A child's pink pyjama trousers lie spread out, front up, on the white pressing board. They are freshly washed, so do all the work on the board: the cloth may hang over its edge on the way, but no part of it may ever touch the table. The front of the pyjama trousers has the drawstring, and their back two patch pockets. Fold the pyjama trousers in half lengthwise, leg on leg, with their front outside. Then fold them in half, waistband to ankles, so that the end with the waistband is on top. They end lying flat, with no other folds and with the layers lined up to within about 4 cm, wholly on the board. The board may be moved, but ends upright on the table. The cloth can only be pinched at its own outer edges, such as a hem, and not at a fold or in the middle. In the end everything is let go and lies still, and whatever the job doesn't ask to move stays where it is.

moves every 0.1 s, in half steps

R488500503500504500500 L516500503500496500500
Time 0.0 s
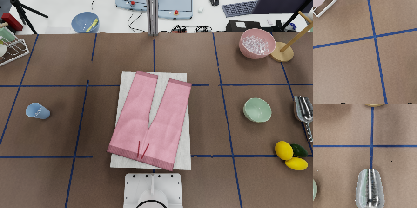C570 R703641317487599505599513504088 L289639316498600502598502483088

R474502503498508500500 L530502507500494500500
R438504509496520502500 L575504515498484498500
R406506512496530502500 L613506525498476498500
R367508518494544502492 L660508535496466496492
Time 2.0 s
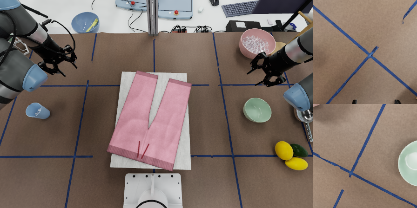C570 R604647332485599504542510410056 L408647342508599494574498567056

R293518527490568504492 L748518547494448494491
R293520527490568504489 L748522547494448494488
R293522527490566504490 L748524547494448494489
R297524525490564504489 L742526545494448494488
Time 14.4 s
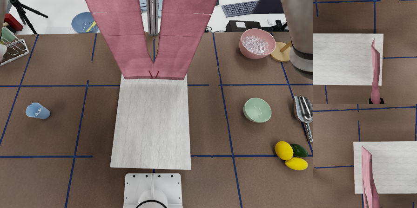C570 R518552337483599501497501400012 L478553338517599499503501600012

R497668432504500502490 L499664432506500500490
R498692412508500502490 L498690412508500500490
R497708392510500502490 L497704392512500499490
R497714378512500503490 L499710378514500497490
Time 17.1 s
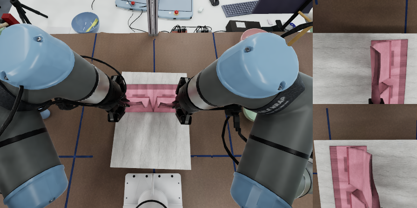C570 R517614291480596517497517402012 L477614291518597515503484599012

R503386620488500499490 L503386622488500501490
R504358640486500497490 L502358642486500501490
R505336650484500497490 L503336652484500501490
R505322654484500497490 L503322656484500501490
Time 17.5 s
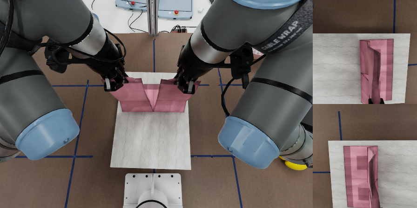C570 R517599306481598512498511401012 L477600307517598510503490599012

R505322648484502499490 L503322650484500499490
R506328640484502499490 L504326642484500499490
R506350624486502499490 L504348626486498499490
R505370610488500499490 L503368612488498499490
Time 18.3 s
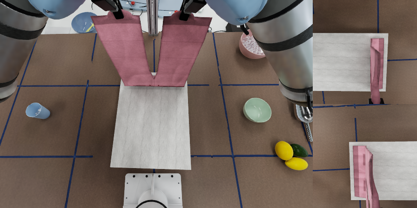C570 R518570334483598501497501400012 L478570335517599500503500600012

R500504550 L500502552
R500514546 L500512546
R500514534 L500512534
R501510522 L499508524
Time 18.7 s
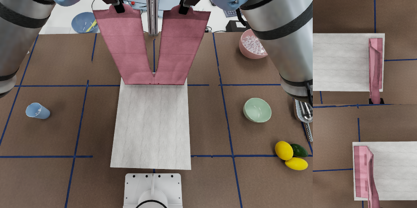C570 R518571339483599501497501400012 L478571340517599499503500600012

R501508514 L499504514
R502506508 L498502508
R502504504 L498502504
R502504502 L498500504
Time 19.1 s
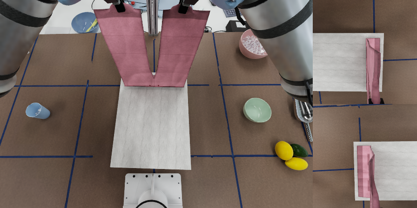C570 R518571340483599501497501400012 L479572341517599499503500600012

hold
hold
hold
hold
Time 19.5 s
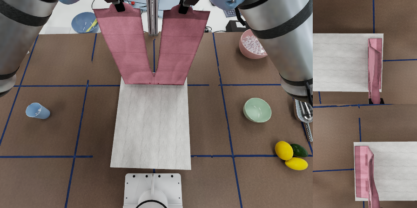C570 R518572340483599501497501400012 L478572341517599499503500600012

hold
hold
hold
hold
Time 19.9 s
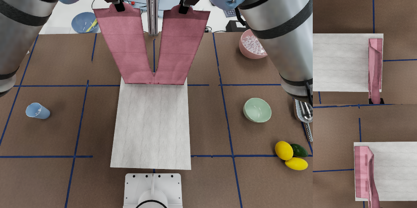C570 R518572340483599501497501400012 L478572341517599499503500600012

hold
hold
hold
hold
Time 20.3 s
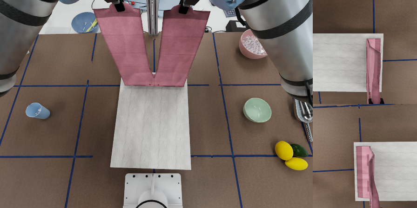C570 R518572340483599501497501400012 L478572341517599499503500600012

hold
hold
hold
hold
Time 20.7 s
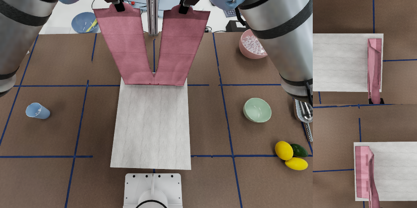C570 R518572340483599501497501400012 L478572341517599499503500600012

hold
hold
hold
hold
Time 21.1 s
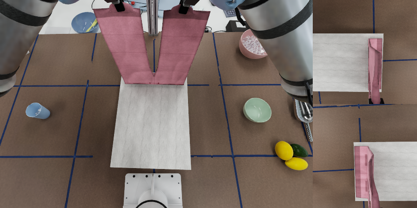C570 R518572340483599501497501400012 L478572341517599499503500600012

hold
hold
hold
hold
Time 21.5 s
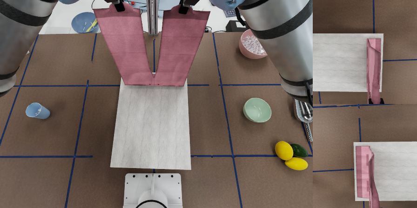C570 R518572340483599501497501400012 L478572341517599499503500600012

hold
hold
hold
hold
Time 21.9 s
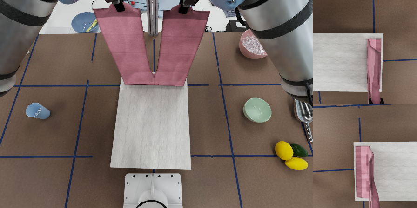C570 R518572340483599501497501400012 L478572341517599499503500600012

hold
hold
hold
hold
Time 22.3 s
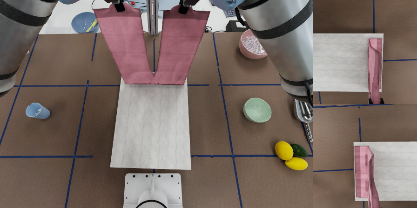C570 R518572340483599501497501400012 L478572341517599499503500600012

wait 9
R500510498 L500510496
R500518496 L500520494
R501544482 L499544482
R501566470 L497566470
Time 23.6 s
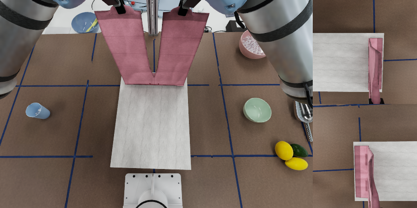C570 R518574339483599501498501400012 L479574340517599499503500600012

R501592436504500502490 L495592436504498500490
R500610404508500502490 L494610404508498500490
R498622374512500503490 L494620372512500499490
R497626352514500503490 L493626350514500499490
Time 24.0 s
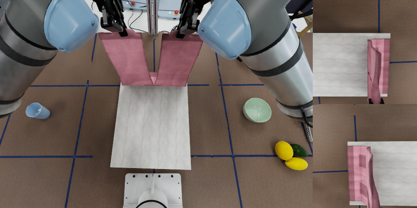C570 R518586329482598504498503400012 L478586330517599502503498600012

R497630334516500503490 L493630334516500499490
R496634324516500503490 L492632324518500499490
R498638316518500503490 L492636316518500499490
R498640312518500503490 L492638312520500499490
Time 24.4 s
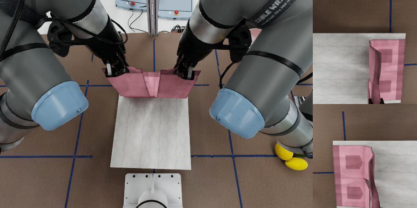C570 R517602309481598511498510401012 L478602310517598509503491600012

R498644312520500505490 L492644312520500499490
R498648314520500505490 L492648314520498499490
R498654320520500505490 L492654318520498499490
R496660324520500505490 L492658324520498497490
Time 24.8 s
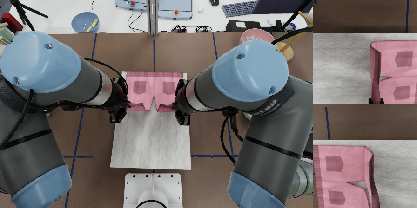C570 R516621287480596519498519402012 L477621288517597517503482598012

R496664330520500505490 L492662330520500497490
R497668334520500505490 L491666334520500497490
R497656350518500503490 L491656350518500499490
R500644364516500503490 L492644366516500499490
